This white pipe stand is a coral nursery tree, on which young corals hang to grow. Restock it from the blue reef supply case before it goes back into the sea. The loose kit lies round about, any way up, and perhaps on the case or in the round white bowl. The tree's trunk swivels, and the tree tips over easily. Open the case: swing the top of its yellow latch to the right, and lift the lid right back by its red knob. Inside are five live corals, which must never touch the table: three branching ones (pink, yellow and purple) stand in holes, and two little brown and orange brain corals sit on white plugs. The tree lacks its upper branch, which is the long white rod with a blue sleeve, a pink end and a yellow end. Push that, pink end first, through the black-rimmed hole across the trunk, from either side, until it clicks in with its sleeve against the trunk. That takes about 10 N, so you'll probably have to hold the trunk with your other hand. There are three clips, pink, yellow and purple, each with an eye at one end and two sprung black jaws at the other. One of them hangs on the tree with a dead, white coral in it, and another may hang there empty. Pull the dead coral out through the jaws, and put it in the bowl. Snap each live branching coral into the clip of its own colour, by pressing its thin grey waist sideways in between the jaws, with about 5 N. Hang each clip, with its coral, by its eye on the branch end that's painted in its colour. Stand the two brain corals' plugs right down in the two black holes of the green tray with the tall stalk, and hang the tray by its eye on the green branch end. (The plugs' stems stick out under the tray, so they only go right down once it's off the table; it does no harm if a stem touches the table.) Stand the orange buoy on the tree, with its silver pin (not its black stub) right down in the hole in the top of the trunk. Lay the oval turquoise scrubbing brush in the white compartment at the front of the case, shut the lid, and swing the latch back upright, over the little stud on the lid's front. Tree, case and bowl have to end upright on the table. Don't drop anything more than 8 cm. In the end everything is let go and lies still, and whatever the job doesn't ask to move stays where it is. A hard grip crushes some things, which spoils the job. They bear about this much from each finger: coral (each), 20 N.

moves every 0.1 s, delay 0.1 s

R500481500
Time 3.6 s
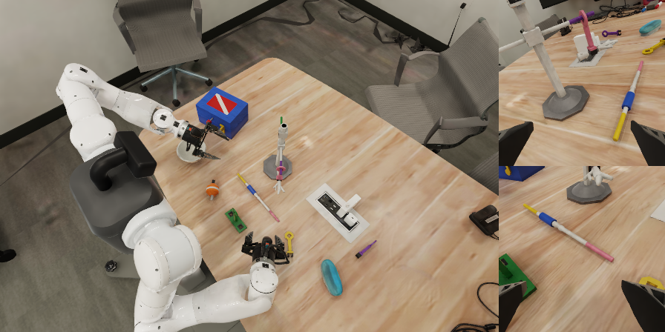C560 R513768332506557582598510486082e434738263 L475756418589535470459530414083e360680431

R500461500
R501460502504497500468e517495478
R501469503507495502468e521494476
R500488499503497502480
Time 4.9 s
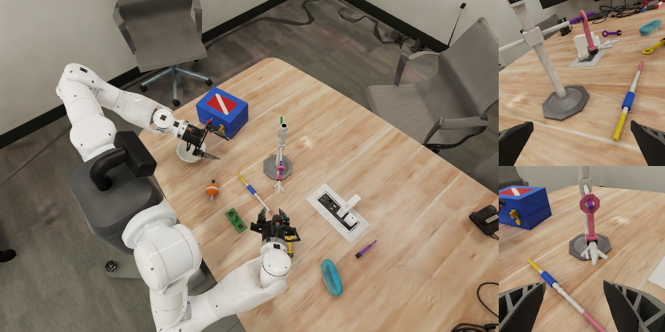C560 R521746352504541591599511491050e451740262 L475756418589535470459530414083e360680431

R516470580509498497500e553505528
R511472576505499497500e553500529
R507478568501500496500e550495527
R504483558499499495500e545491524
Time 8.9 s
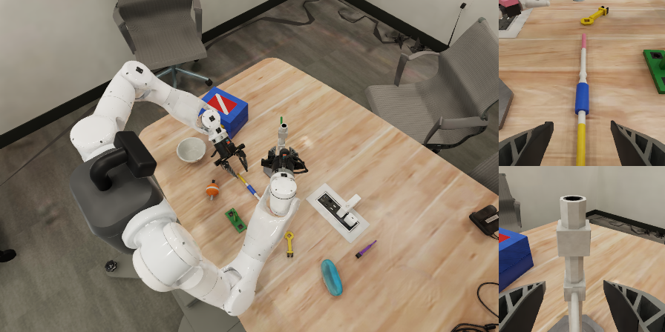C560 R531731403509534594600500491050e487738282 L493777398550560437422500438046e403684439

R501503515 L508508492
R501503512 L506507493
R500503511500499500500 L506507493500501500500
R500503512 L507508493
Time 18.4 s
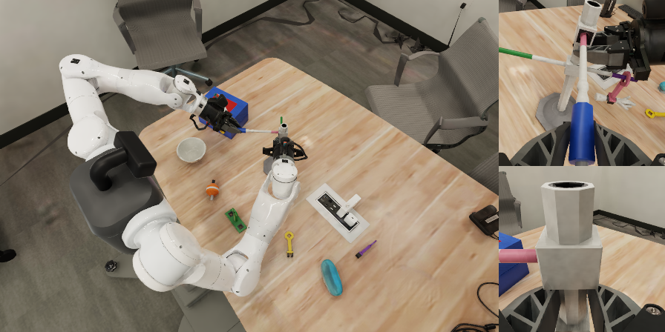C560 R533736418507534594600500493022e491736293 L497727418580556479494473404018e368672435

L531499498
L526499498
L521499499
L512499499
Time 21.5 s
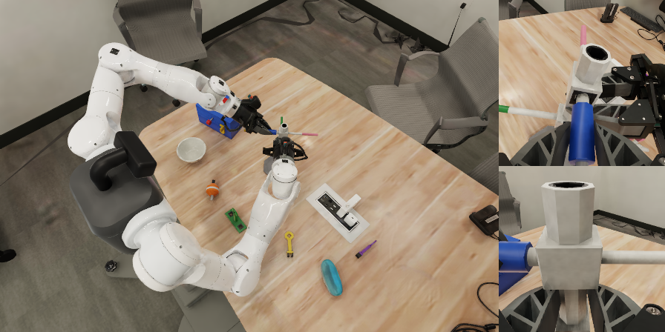C560 R533736418507534594600500493022e491736293 L522727417579557479494473404018e396667440

L509496500
L507496500
L506496500
L508496500
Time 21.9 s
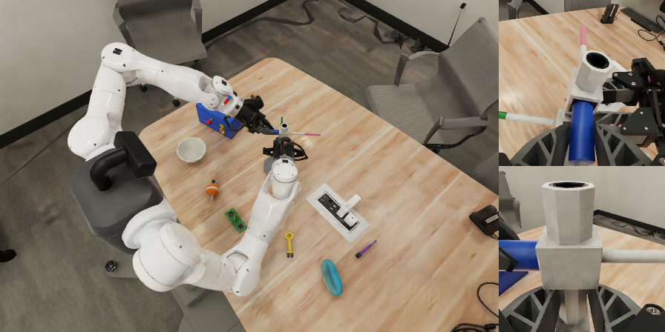C560 R533736418507534594600500492022e491736293 L524727416579557479494473404018e398667440

R498500501 L509495500
R496500501 L509495501
R494500502 L507495501
R493500502 L505495502
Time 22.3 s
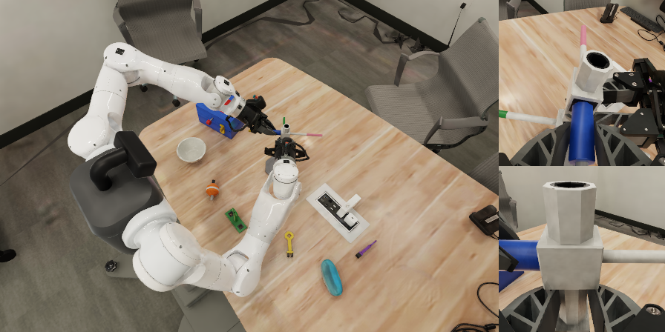C560 R535736417509534593600499491022e491736292 L526727416579558479494473404018e400667440

R492500502 L504495502
R492500502 L504495502
R492500502 L504495502
R492500502 L504495502
R492500502 L504495502
R492500502 L504495502
R492500502 L500497502
R492500502 L496498501
R492500502 L493499501
R494500502 L491501501
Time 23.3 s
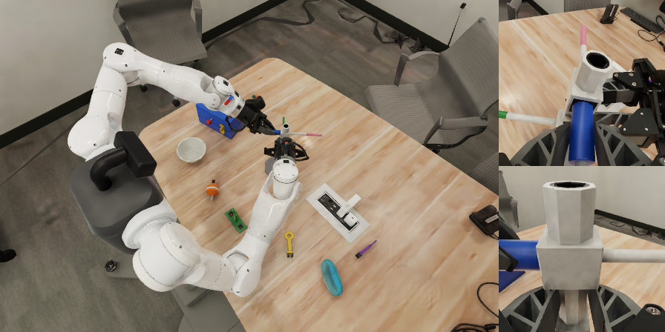C560 R534736417508534594600499492022e491736292 L525727416579557479494473404018e399667440

R497500501 L494501500500500499521
L498500500500500500521
L499500500500500500517
hold
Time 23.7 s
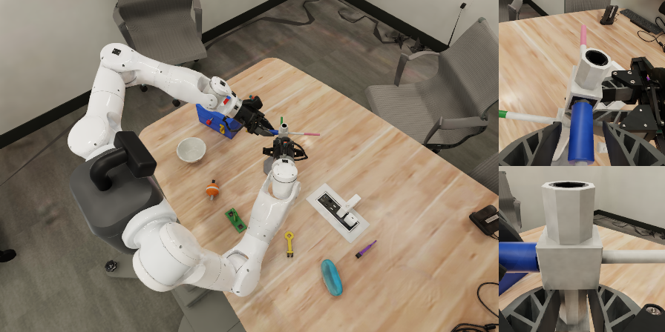C560 R533736418507534594600500493022e491736293 L523727416580556479494473404037e397668440

hold
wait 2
R500500500500500500529 L495496501
R500500500500500500529 L491493502
R500500500500500500524 L489493503
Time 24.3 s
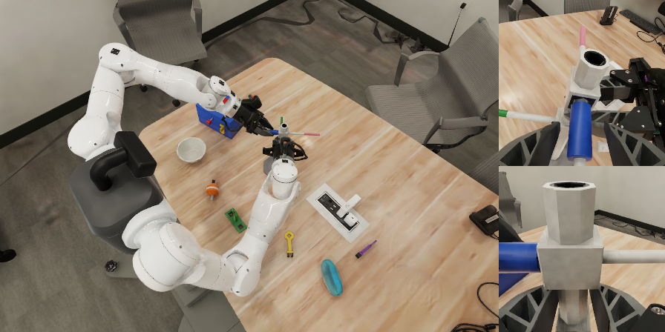C560 R533736418506534594600500493035e491736293 L522726416580556479494473404037e395667440

R501500500500500500505 L489492503
L489491502
L490490502
L490489502
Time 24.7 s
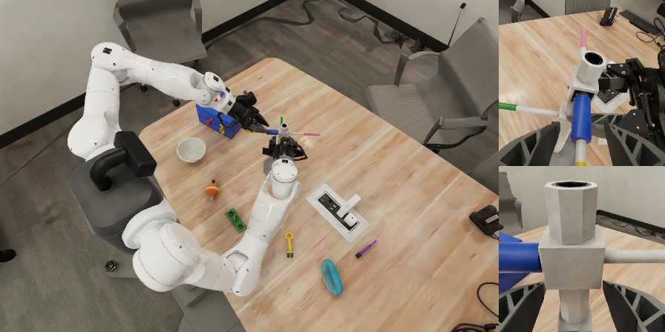C560 R532736418506534594600500493049e491736293 L518723418580556480494474404037e390667440

L489489503
L491490502
R500498496 L491494504501498501500
R500496491 L489496506501497502500
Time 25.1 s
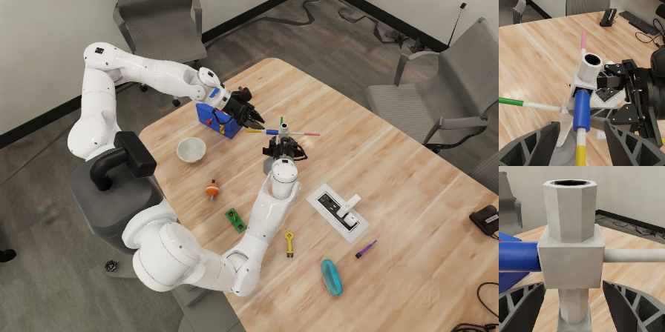C560 R532736418506534594600500493049e491736292 L513720419580557480495474404037e385666439

R500496488 L488497508501497502500
R500497488 L488497509501496502500
R499497490 L490498507501496502500
R500497489 L491501507501496502487
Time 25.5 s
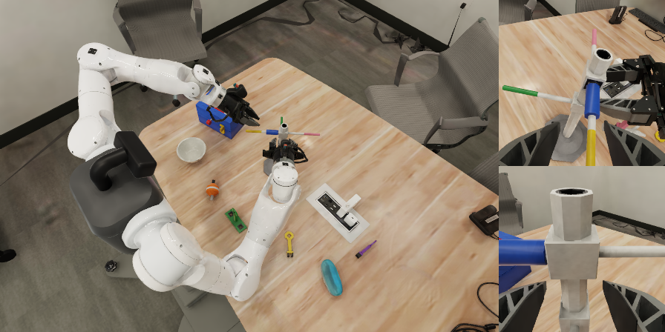C560 R532734414506534594600500493049e491737289 L509718422579559485500476403037e381666439

R499496487 L491505509502495503487
R500495485 L491507510502494503492
R499495485 L491507509502493503500
R500495486 L491507510501494504500
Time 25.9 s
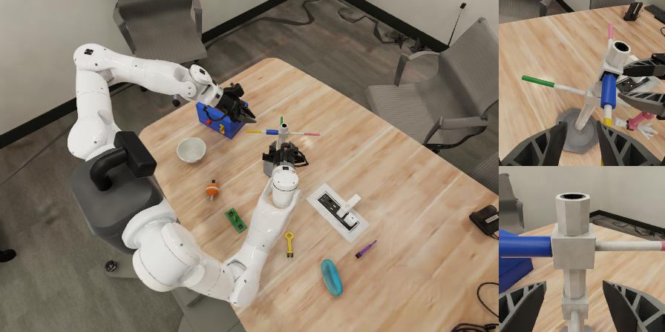C560 R532733409506534594600500493049e490737285 L505720426578563493509479403025e379667438

R498497486499501500500 L492506508501495504500
R498498485498501499500 L493507509502494503500
R498499485498502499500e500498484 L493507508502494503500
R498498485498502499500 L492508508502494503500
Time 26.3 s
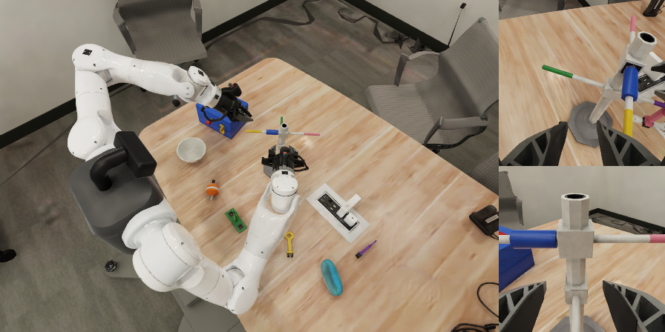C560 R531731403507535593600500492049e489737281 L503723430575566501518482403025e378667438

R497499485497502499500 L493507508502495503500
R498499488 L494506505501496503500
R498501488499501499500 L495506505501496503500
R498505486498502499500 L495507504501496503500
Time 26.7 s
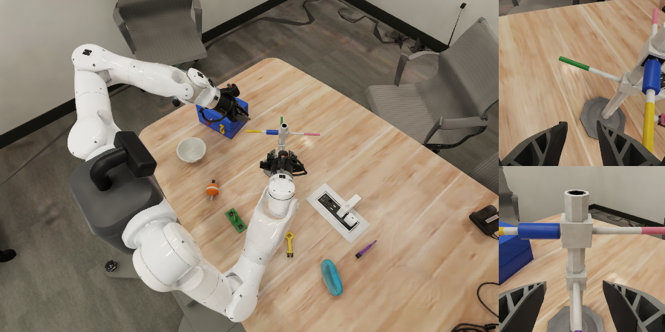C560 R530731398510538592599499490049e489736276 L500725433572569508526485405025e377667438

R498506486497502499500 L494507504501496502500
R497505486497502499500 L494508504502496502500
R498505485498502499500 L493509504502496503500
R498506485498502499500e499495483 L493509503501496503500
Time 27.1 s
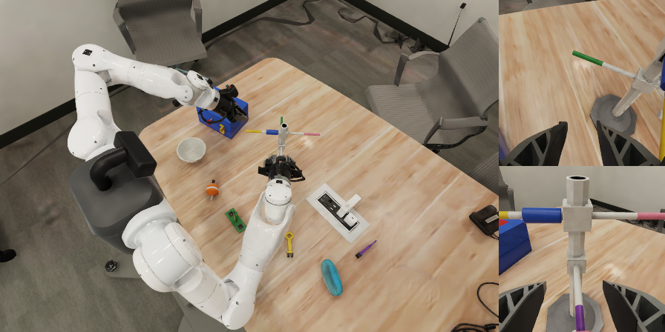C560 R529733393512541590599498487049e486736271 L498727436569571515532488406025e377667438

R498506486497502499500e500494483 L494508503501496503500
R497503492 L496506502501498502500
R498504492 L496507501501498502500
R501506488498500501500 L494510502501496503500
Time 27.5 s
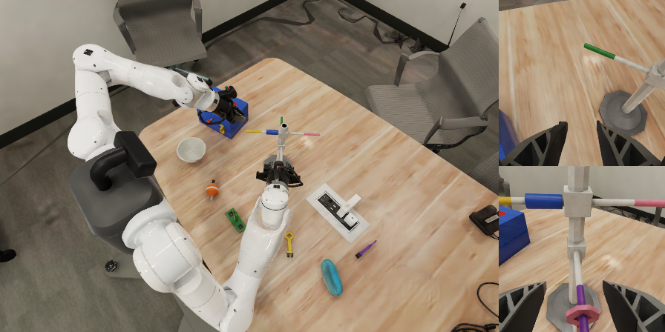C560 R528735388515543589599496486049e485735266 L496730438566572520537491407025e378667438

R500507486 L493511502501496503500
R500507486498500501500 L493511502502497503500
R499508486498499501500e502490483 L492511503502496503500
R500507487498499500500e504489482 L492511502502496503500
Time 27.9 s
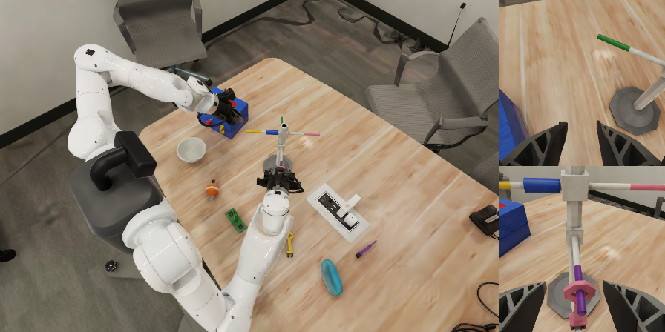C560 R528738383513546588599498486049e484733262 L493733440562574525543495410025e378667438

R500507486497500500500 L492511502501496503500
R499504492 L495508500500498502500
R501505492499499500500 L495508500501498502500
R501508490500498501500 L493510501502497503500
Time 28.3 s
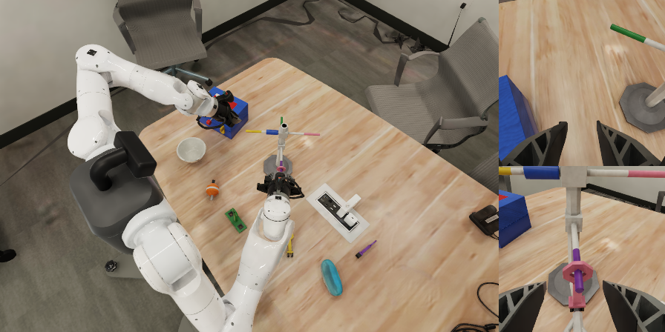C560 R528740379513548587599498487049e485730256 L490736441559575530547498412025e379668438

R503511488499498501500 L492512501502496503500
R503511488498498502500e504489487 L492511501502496503500
R504510488499498502500e504489488 L491512501502497503500
R504511488499498501500 L491512501501497503500
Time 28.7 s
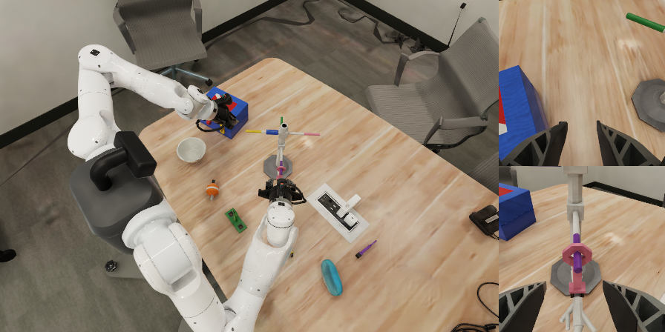C560 R529743375509548587600500490049e485727252 L487740442555576536552502415025e380668439

R503512488499497501500 L491512502501496503500
R502507492 L494508500501497502500
R502504496 L494509499501498502500
L491511500502497503500
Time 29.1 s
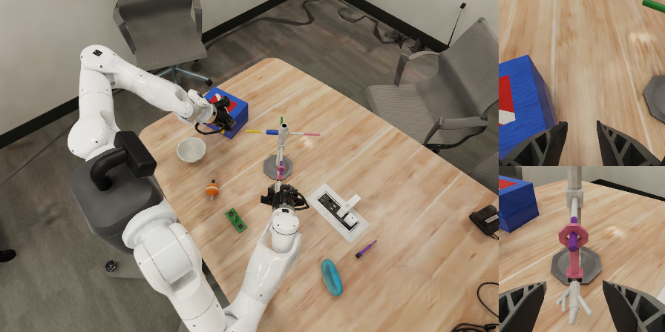C560 R530747371505549587600501493049e486725249 L484743443551576540557506418025e382669439

L489513501502495503500
L490513501502495503500
L490513501502496503500
L490513501502496503500
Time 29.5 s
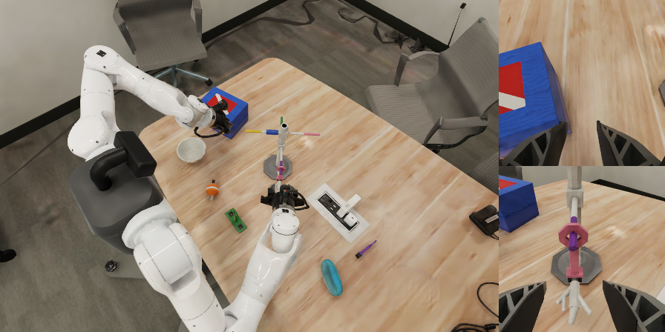C560 R530747371505549587600501493049e485725249 L480748445545576546562511422025e383669439

L492511500501497503500
L492510500501497503500
L491511502502495502500
L490513501502495502500
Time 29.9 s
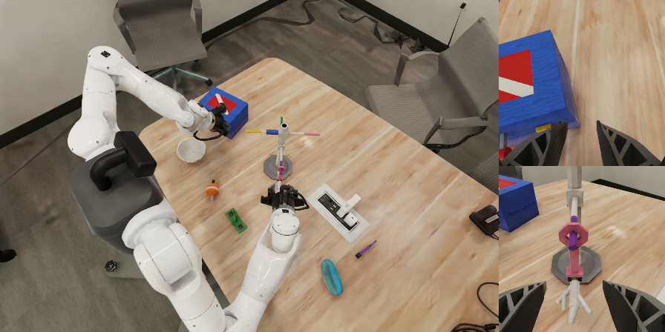C560 R530747371505549587600501493049e485725249 L477751445541577550566514426025e385670440

L490512501502496503500
L491510501502496503500
L493509501501496502500
L493509501501497502500
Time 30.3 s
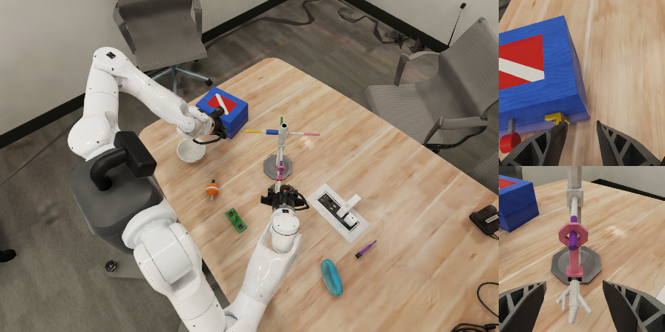C560 R530747371505549587600501493049e485725249 L474755446535576555570517431025e388671440

L494507501
L495506501501498501500
L495506501501497501500
L495507501501497502500
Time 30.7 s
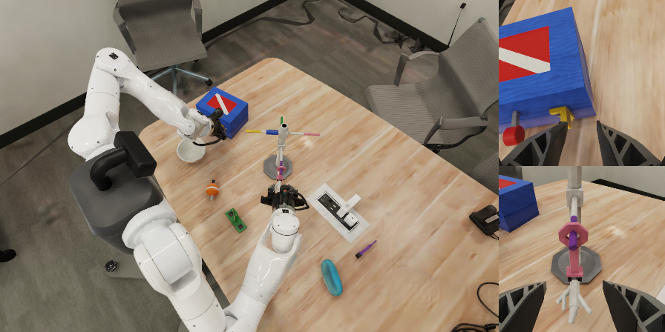C560 R530747371505549587600501493049e485725249 L472757447532576557572519434025e389672440

L495506501501497501500
L495505500501497501500
L495505500e508495500
L497505500500498501500e509494500
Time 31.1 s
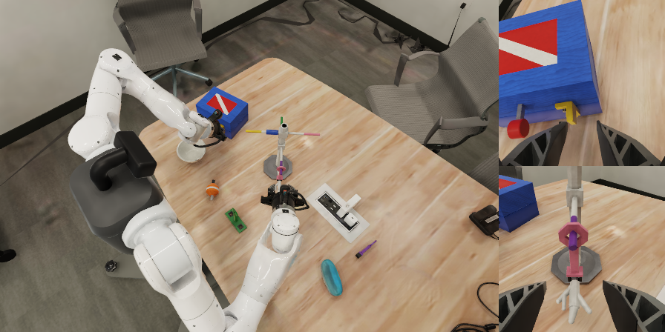C560 R530747371505549587600501493049e485725249 L470759447529575559575521437025e391672440

L497504501
L497503501501498501500
L496504501
L497504500501498501500
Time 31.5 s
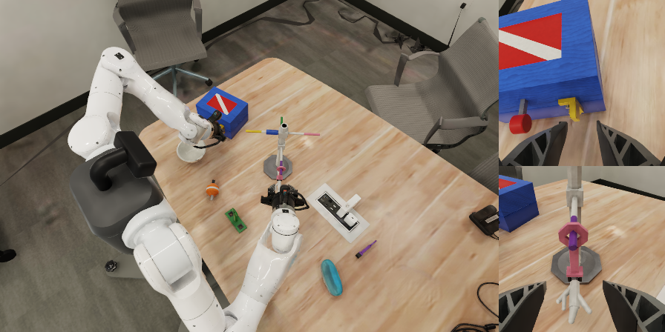C560 R530747371505549587600501493049e485725249 L469760448527575560576522439025e393671440

L496504501e508496500
L497504500501498501500e509495500
L497504501
L497504501501498501500
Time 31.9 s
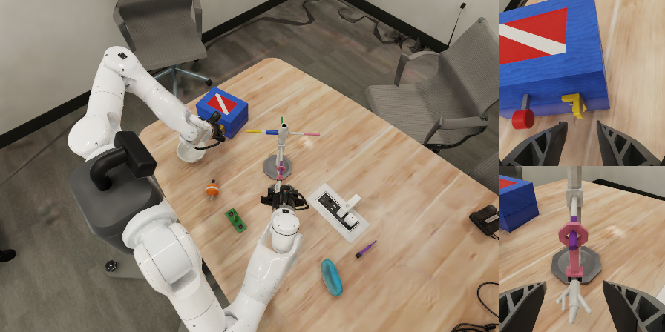C560 R530747371505549587600501493049e485725249 L468761448525574562578523442025e395671440

L496504501
L498502500
L499502500e504496500
Le504496500
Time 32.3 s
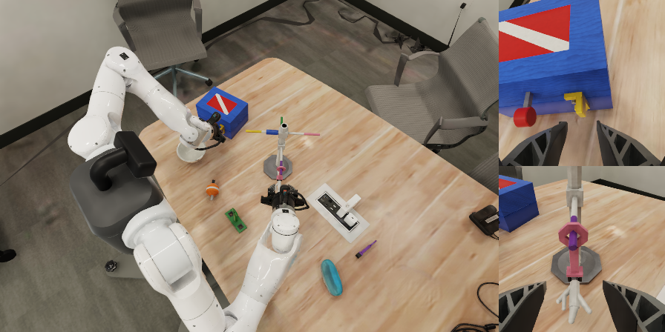C560 R530747371505549587600501493049e485725249 L467762448523574563579523443025e396671440

hold
hold
hold
R500502504499500500488 L501505503
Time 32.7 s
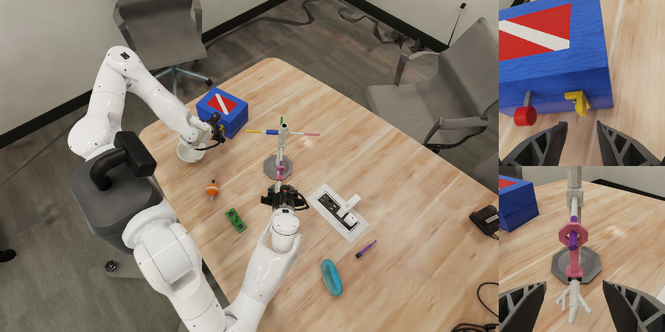C560 R530747371505549587600501493049e486725250 L467762448523574563579524443025e397670440

R500504509499501500488 L502509507
R500505512500501500493 L502511509500499501500
R500505512 L502511510
R501505511 L503511509
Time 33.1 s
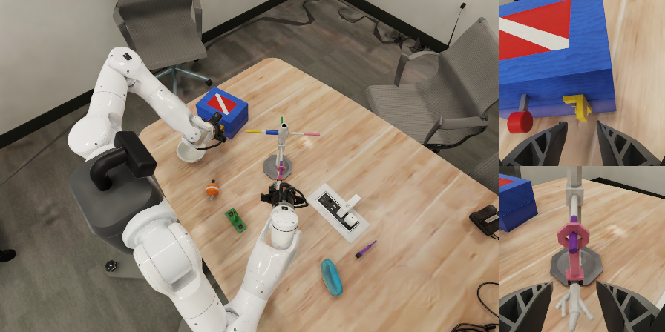C560 R530749374506550586600501493038e486726252 L468765451523574563579524443025e398671440

R501505512 L502511508500499500500e509499500
R501506513 L502510508e510499499
R501506514 L503509508
R500506514 L503509509
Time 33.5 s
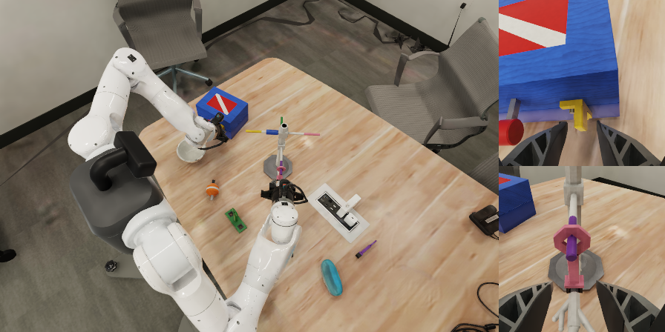C560 R530751379506550586600501493038e488728256 L469769454522574563579524444025e401671440

R500504509 L500506505
R500504509 L500505504
R501505512 L501507505
R500506513500500499500 L502508506
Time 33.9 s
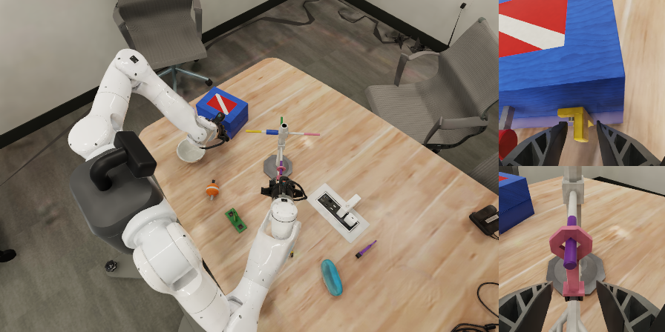C560 R530753383506550586600501493038e488730259 L470772457522574563580524444025e402672440

R501506513 L504506501502499503500
R501506514 L507505496504500506500
R501504510 L508502495503501504500
R500503507 L507503496503500505500
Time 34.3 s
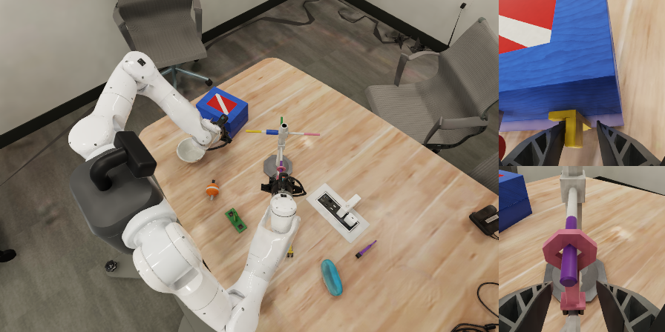C560 R531756387506550586600500493038e489731264 L471774457518573566578529445025e408674439

R500503508 L508504495505500508500
R500502506 L511506493507501510500
R500500503 L510507493507501511500
R500499501500500500462 L509508494507500512500e544503482
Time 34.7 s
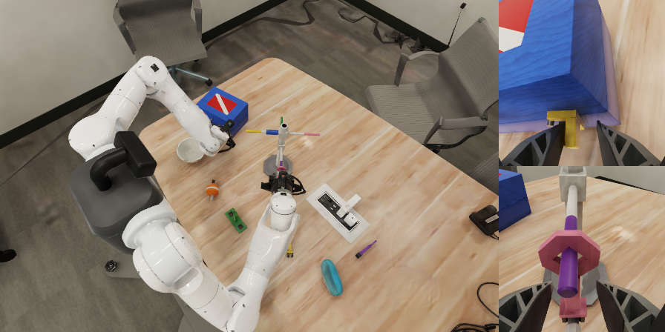C560 R531757389506550586600500493038e490732265 L474776455508568572573545449025e421677435

R500499501500500500462 L508508495508500512500e545502479
R500499501500500500476 L507506497508502510500
R500499501500500500489 L506506497507502509500
R500499501500500500489 L501500498504500505500e520496487
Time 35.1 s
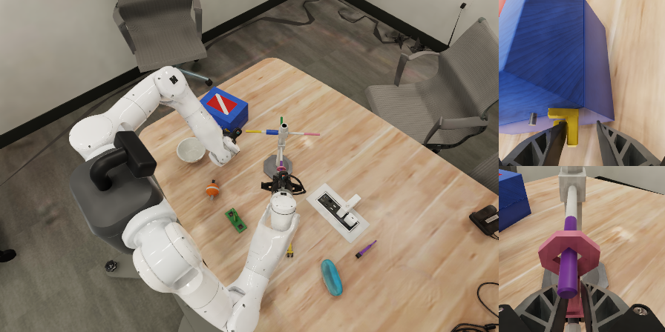C560 R531757389506550586600500493011e490732266 L476779454499562578566559454025e434678429

R500500501500500500489 L499494497e513485491
L500489495
L500490491
L500490488e512484491
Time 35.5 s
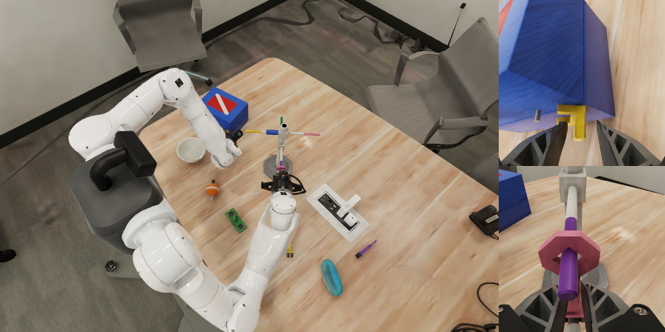C560 R531757390506550586600500493011e490732266 L475777452497560580564562456025e439676425

L502490489e515481488
L503488492
L501488492
L500488491e509482489
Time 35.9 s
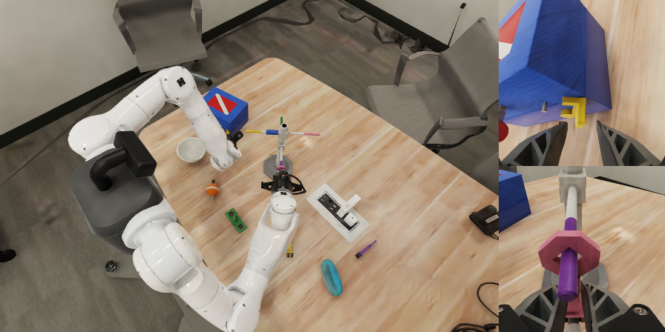C560 R531757390506550586600500493011e490732266 L475773447497560580564562455025e442670422

L501487491e512479485
L502487494
R500498500 L501493497
R500496500 L500497499
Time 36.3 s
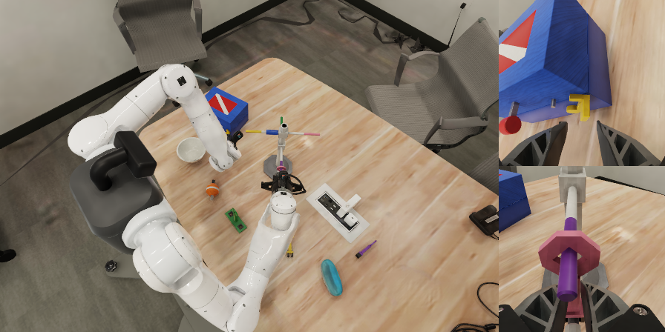C560 R531757390506550586600500493011e490732266 L476769444497560580564562455025e445664418

R499496494 Le507491490
R499497488 Le508490489
R499500489 L501497502
R499500490
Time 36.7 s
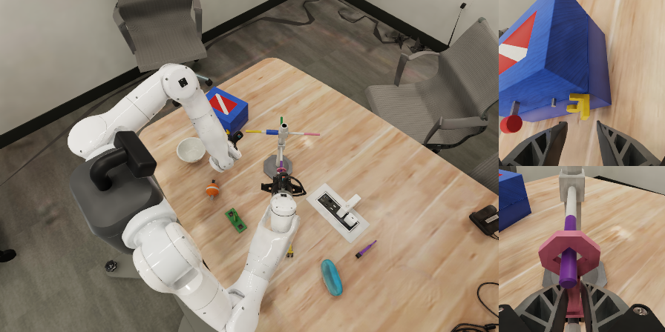C560 R531756387507550586600500492011e489731263 L476769444497560580564562455025e447662416

R499499488
R499500488
R498498490
R498496490
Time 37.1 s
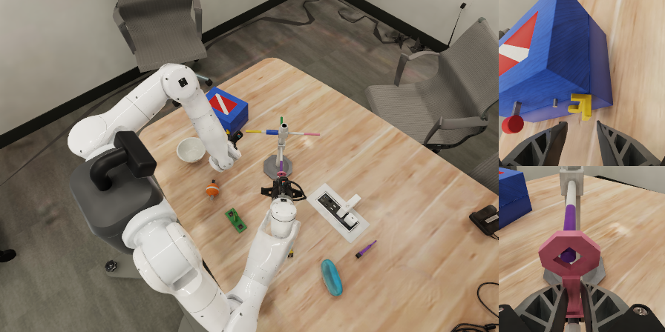C560 R531756383507550586600500492011e488730260 L475769444497560580564562455025e447662416

R499496491 Le504496495
R499497492 Le504497495
R499497492
R499497494
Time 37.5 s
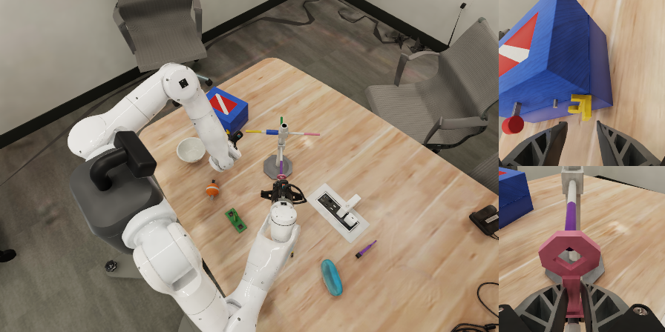C560 R530755380507550586600500492011e487729257 L476768444497560580564562455025e448661415

R499497495
R498497495
R499497495
R499497495
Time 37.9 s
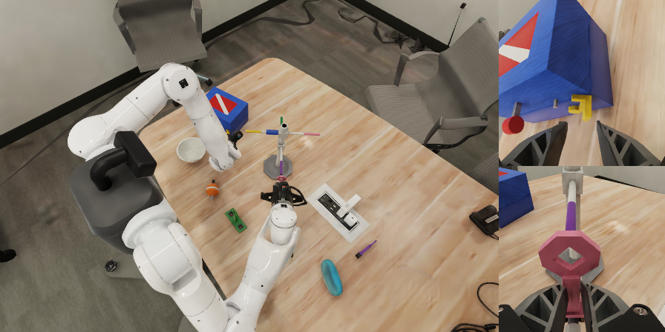C560 R530754377507550586600500492011e487728255 L475768444497560580564562456025e448661415

R499497495
R498497496
R499497496
R499497496
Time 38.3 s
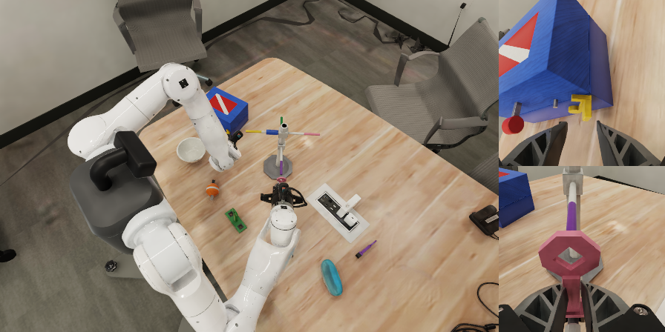C560 R530753376507550586600500492011e486727253 L475768444497560580564562456025e448661415

R499497495
R498498495
R499498496
R499497496
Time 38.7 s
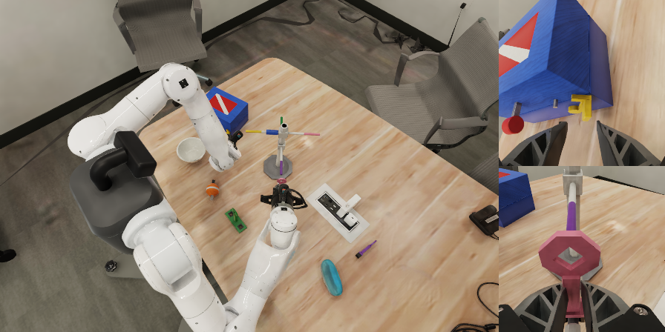C560 R530753374507550586600500492011e486727252 L476768444497560580564562456025e448661415

R499497496
R499498496
R498498498
R499498499
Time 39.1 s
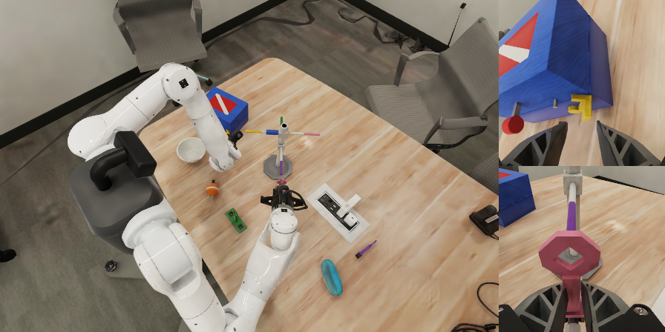C560 R530752373507550586600500492011e485726251 L476768444497560580564562456025e448661415

hold
hold
hold
L490495505494500495520
L481490510488499489520
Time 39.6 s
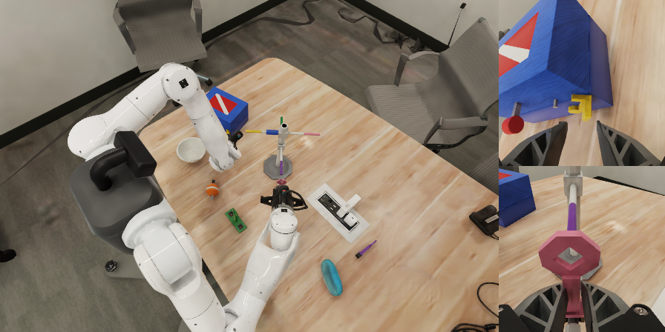C560 R530752373506550586600500492011e485726251 L475768444499562579565560454028e445660416

L473486515486497488512
L473487514486497488500
L473487514486497488500
L473488513486498487500e423485523
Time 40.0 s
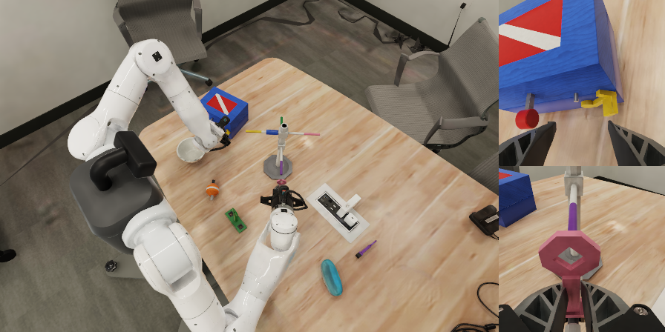C560 R530752373506550586600500493011e485726251 L467763449509575565574539445044e425649427

L475489512488498488500e425491516
L477491509489497490500
L483492508491498492500
L490496505495498496500
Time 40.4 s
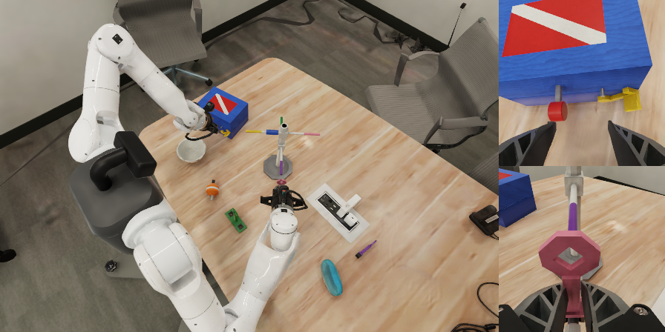C560 R530752373506550586600500493011e485726251 L458759454520583552580517442044e399644433

L492497504496498497500
L493496503495499496500
L492496505496499496500
L493497504497499497500
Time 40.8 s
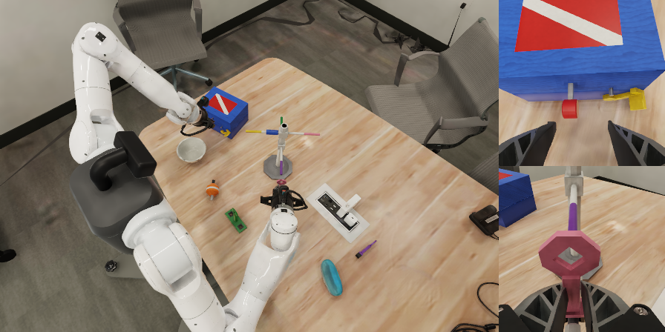C560 R530752373506550586600500493011e485726251 L455757456524585547581509442044e388644433

L494498503497500497500
L495498502497500497500
L494498502497499497500
L495497503497499497500
